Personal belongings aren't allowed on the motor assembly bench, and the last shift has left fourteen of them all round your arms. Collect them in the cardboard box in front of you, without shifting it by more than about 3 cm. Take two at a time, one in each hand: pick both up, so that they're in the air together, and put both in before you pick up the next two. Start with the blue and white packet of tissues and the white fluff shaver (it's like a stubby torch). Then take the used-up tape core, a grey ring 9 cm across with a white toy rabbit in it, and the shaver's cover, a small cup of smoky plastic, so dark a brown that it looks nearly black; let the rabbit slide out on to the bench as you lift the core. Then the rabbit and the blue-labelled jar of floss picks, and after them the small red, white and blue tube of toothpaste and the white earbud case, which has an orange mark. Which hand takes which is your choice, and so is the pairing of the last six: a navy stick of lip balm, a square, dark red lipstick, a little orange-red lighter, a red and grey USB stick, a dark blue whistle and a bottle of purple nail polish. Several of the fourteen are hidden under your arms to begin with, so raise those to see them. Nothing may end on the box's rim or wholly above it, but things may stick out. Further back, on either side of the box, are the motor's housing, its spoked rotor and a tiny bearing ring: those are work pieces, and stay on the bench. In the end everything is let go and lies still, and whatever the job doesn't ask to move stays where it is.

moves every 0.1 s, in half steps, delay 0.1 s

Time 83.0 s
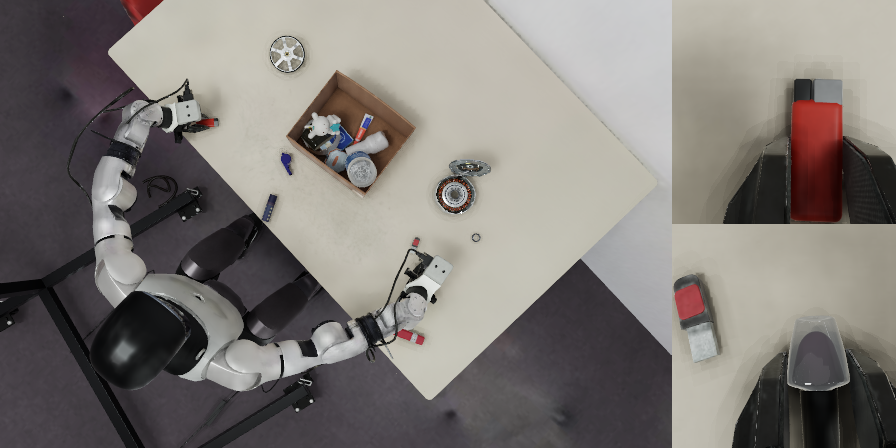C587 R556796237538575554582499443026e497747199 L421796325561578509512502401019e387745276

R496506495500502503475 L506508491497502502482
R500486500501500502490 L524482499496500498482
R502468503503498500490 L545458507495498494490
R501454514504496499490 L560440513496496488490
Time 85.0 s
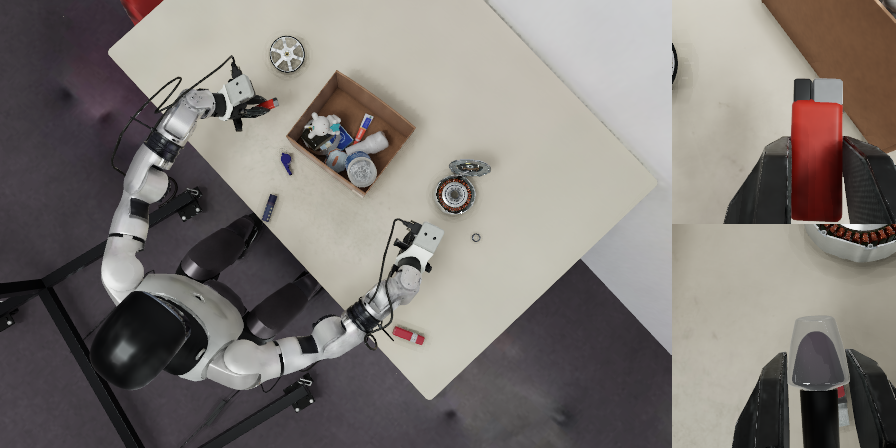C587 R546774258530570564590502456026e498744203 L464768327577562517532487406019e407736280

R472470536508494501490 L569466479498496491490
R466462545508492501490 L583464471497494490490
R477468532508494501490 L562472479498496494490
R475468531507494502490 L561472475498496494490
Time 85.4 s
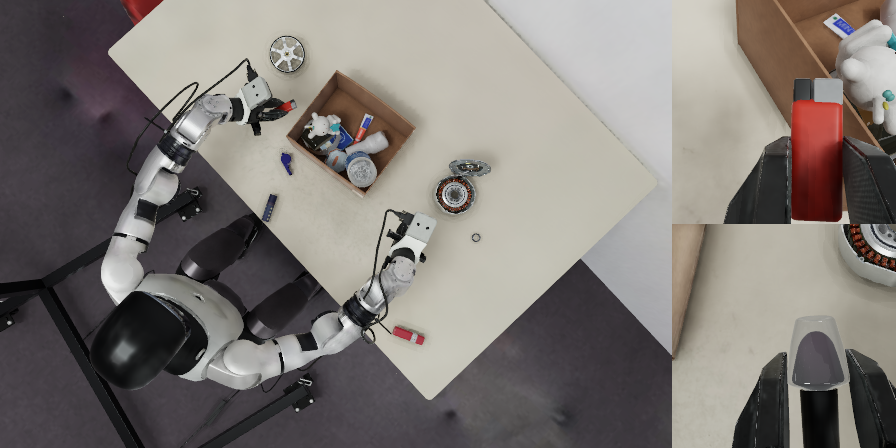C587 R542770264528569567591503459026e498743205 L475764324579558519535483408019e413734279

R471468534507494502490 L566472471501494494490
R464462542508492501490 L582468459500494493490
R473472530507494500490 L563470468501498494490
R471468529507494500490 L561476465502496496490
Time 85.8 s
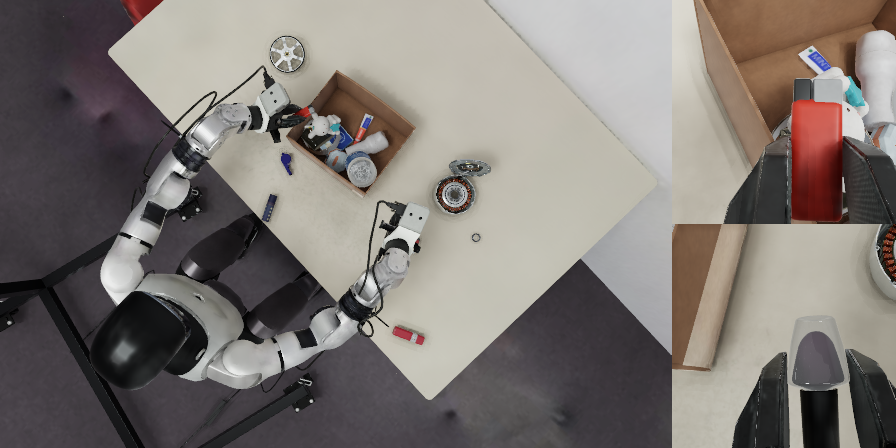C587 R537766269525568569593503463026e497742208 L485761320580556522539480410019e419733276

R469464533507494500490 L561484462502492499490
R461458539508492501490 L581480448503492498490
R473468527508494501490 L559480462503494498490
R470468527508494501490 L549504469504486499490
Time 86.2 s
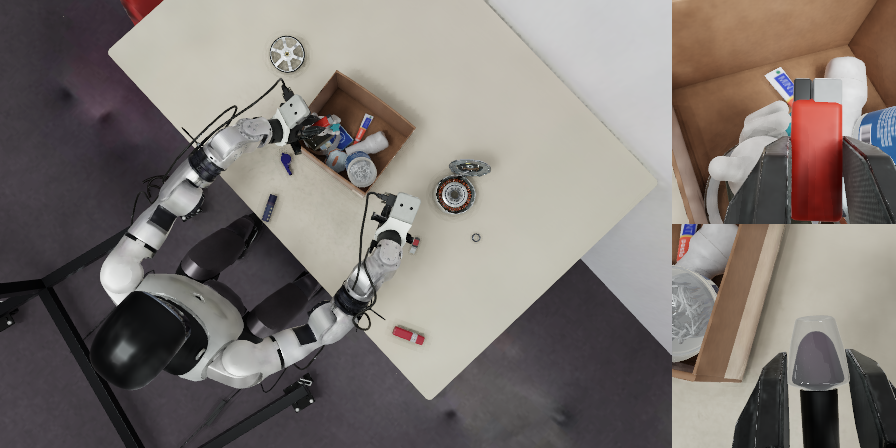C587 R532761274523566571594504466026e496741211 L495761313578556526545479413019e425734273

R467466529508494501490 L547520473508482501490
R462464533508494501490 L554526462507482500490
R472470523507496500490 L541512478507486500490
R476474518506496501490 L523514491507488500490
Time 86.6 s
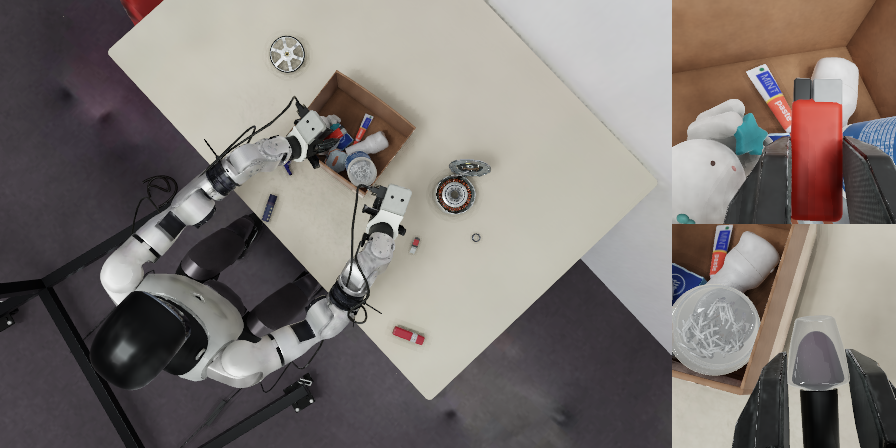C587 R528758278522564573595504469026e495741213 L501767309574557536555480419019e430737269

R479476515506496501490 L514516495510492500490
R482478516506496501490 L514510495510494497490
R485480513506496501490 L515504494510496497490
R487482512506496501490 L517498493510498497490
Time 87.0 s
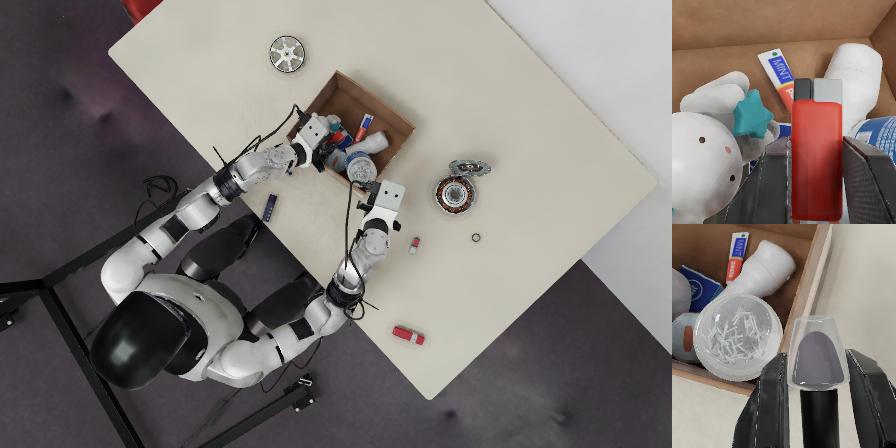C587 R525756280521564574595504470026e495741215 L501772310570558542561481423019e431739267

R486482511506496501490 L514500492509498498490
R486484511506496501490 L512502493510500500490
R486482511506496501490 L514502492510500500490
R488482511506498501490 L513504490508500501490
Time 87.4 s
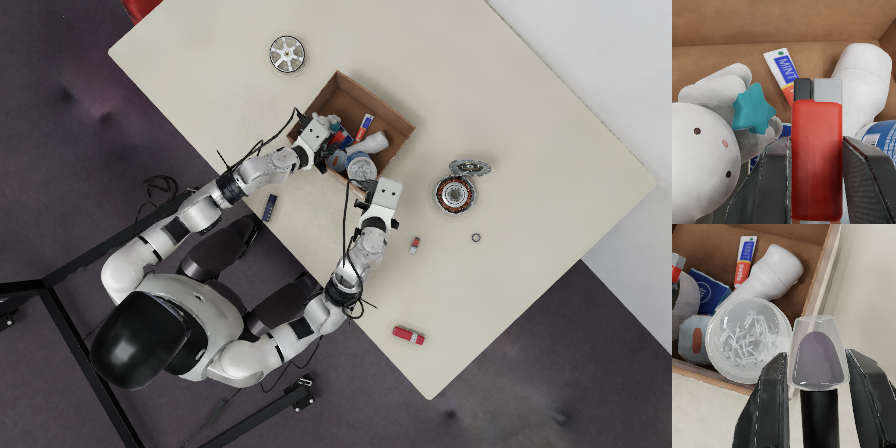C587 R524755281520563575596504471026e495740215 L501773310569556546564482425019e431741266

R490484510 L510506487506502501490
R493488508 L509506486504504502490
R494488505 L511506484502506503490
R494488505 L508508484502506503490
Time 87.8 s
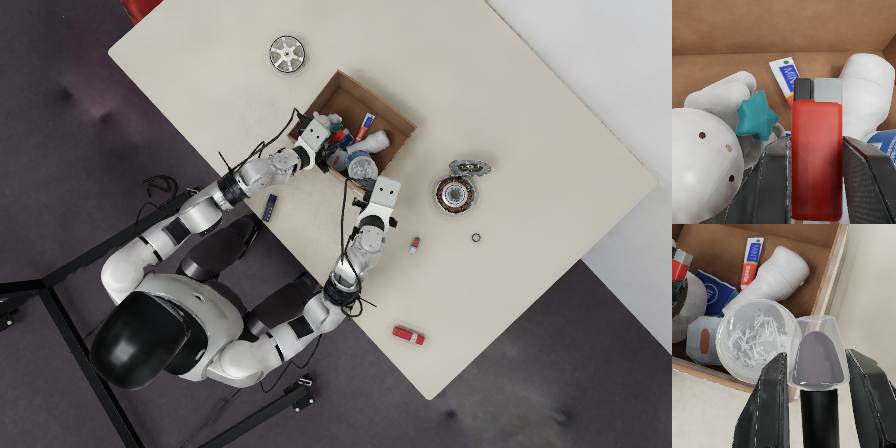C587 R523754281520563575596504471026e494740216 L502773311569554548565483426019e432741266

R494490505 L508508484502506503490
R495492506 L508506484502506503490
R496492505 L507508482502506506490
R496492505 L507508482502506506490
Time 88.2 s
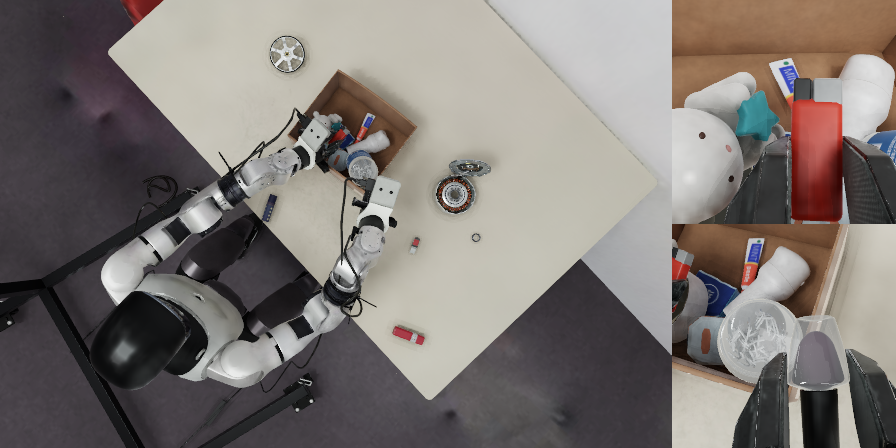C587 R523754281520563575596504471026e494740216 L502773311569554548565483426019e432741266

R496492505 L508508484502506506490
R496492505 L508508484501506504490
R496492505 L508508484502506503490
R496492505 L508506484502506503490
R496492505 L508506484502506503490
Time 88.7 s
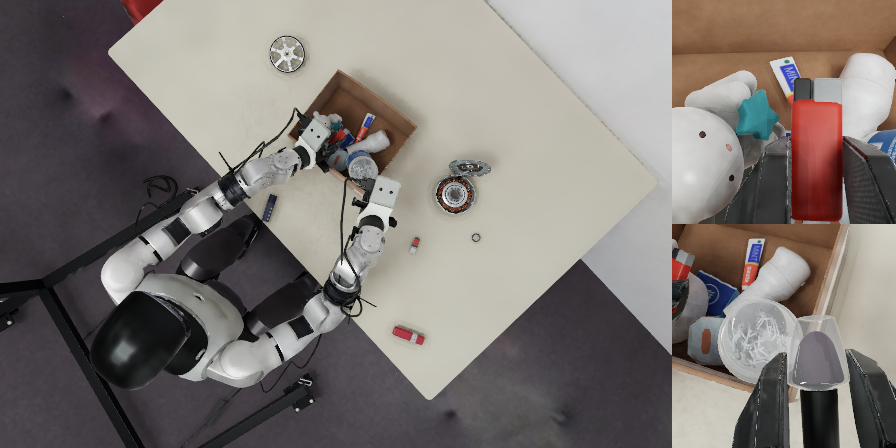C587 R523754281520563575596504471026e494740216 L502773311569554548565483426019e432740266

R496492505 L507508482504508505490
R496490505 L507508482502508503490
R496490505 L507508482502508503518
R497492502 L508508484502506506518
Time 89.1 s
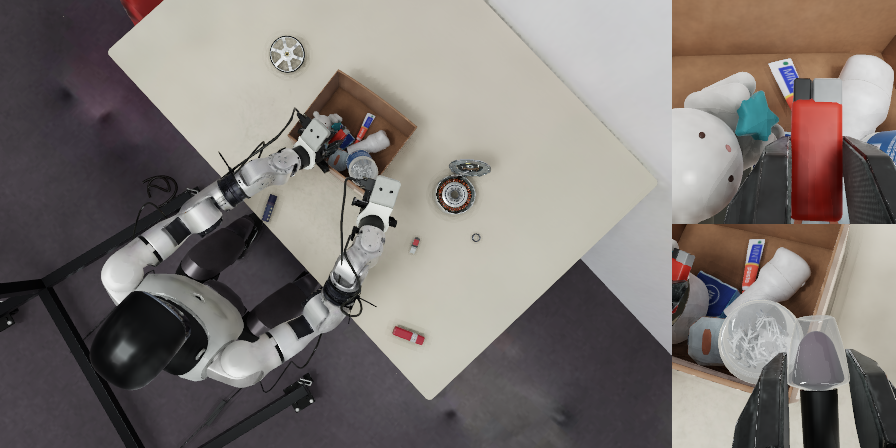C587 R523754281520562575596504471026e494740216 L502773311569554548565482426021e432741266

R497494502 L508508484502506506515
R497494502 L507510482502506506500
R497494502 L508508484504506505500
R497494502 L508506484504506505500
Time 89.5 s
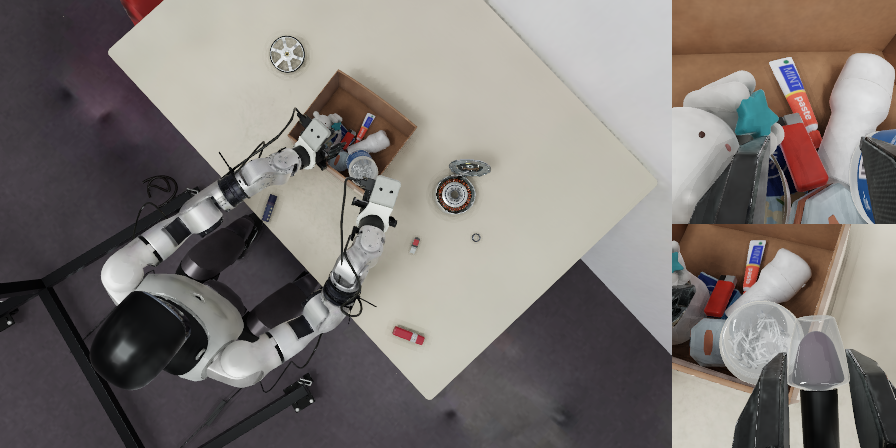C587 R523753281520562576596504471026e494740216 L502773311569554548565483426036e432740266

R495470521507500500490 L504488482503510508500
R494446539512502496490 L503468480504514509500
R494432552517504493490 L493454483506518511500
R495434551517506490490 L484444489509520508500
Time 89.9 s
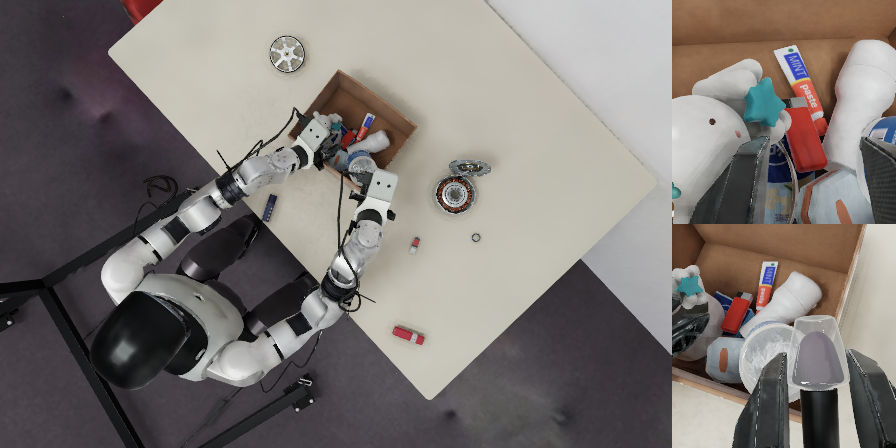C587 R521746287521557579596504472026e493736220 L499772311567558545564485424036e430741267

R497436550517506490490 L478444491509520508500
R493440555518508491490 L472456489507520510517
R488446558521508492490 L464464489506520511517
R484450562521508492490 L460468490504520509510
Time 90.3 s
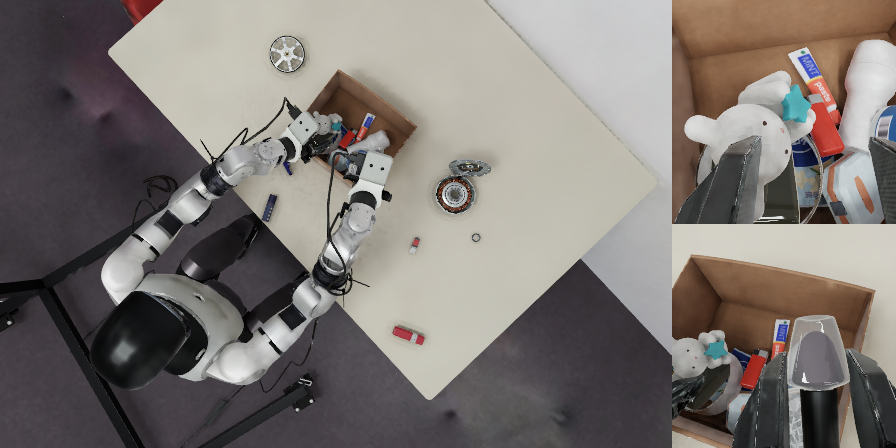C587 R519736297526548584595502469026e488731226 L492765313567561542559490420051e425740272

R480474564519512499490 L455474486504520509518
R474498569516514505490 L451482481504520512517
R474514562513512508490 L456486480503520510510
R481534541506512508490 L462498476503520510514
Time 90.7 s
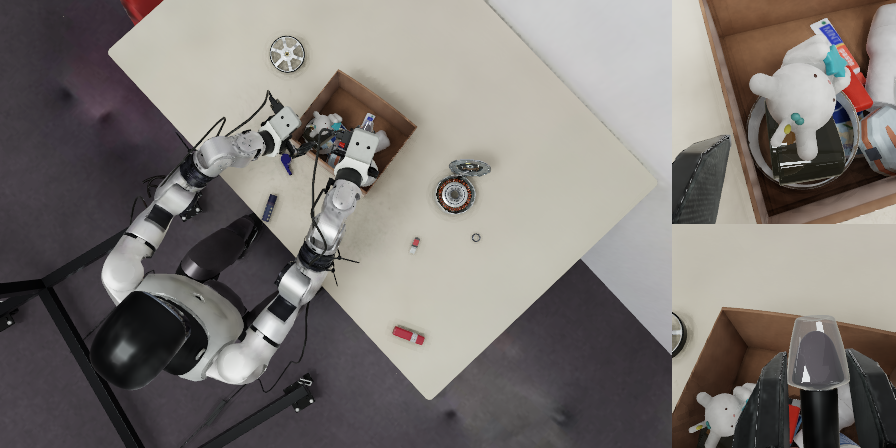C587 R513735309530540586593507464026e482730232 L481763313566566537553494415069e417741275

R485554526499512508490 L464514475503518510513
R483566520496510511490 L464522472503518510508
R484572512490508510490 L470528470503516510500
R485574506489506508490 L479534468502516509500
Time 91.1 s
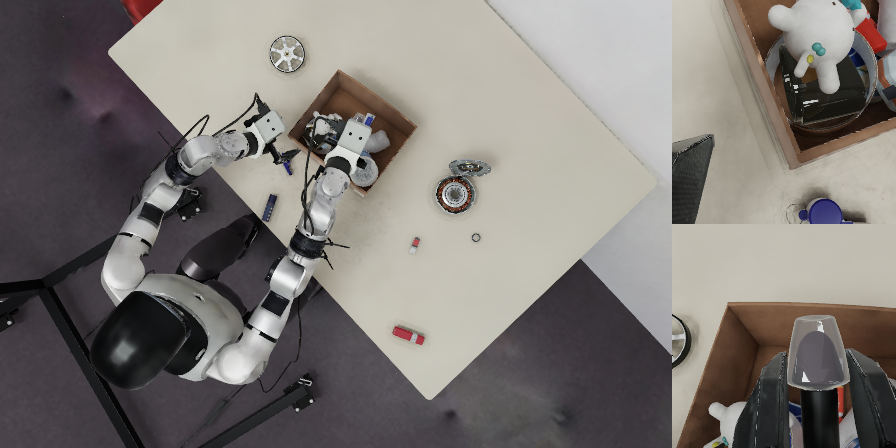C587 R510747312533545583590512458026e478732234 L472768310563571532548497412082e411744277

R484576502488504507490 L484538465502516509500
R485576496486504505490 L486538468502514509500
R488570494487504502490 L492536466503514508500e477512499
R490560493488502501490 L496532468502512506500e480508500
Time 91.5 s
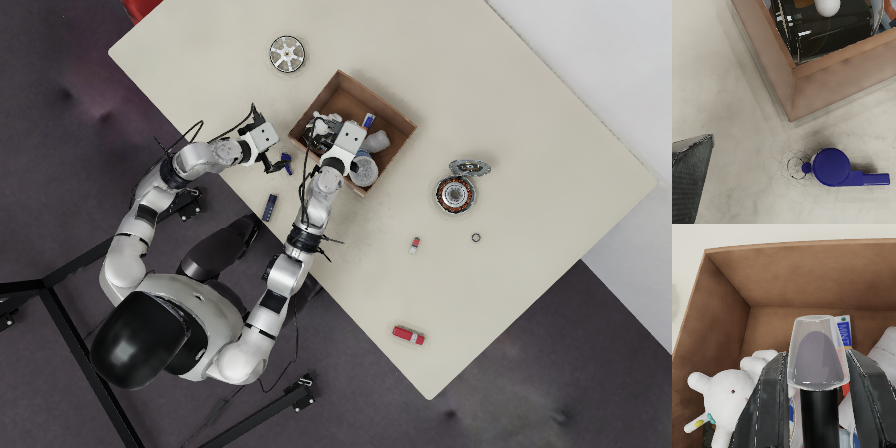C587 R508762311532555577588513454026e476735235 L468776306561575527543498410082e406748276

R494544495492502499490 L500524473502510503500
R496534495493500498490 L504520472500510503500
R496528495495500496490 L505514479501508502500
R496524495495500496490 L505510484501506502500
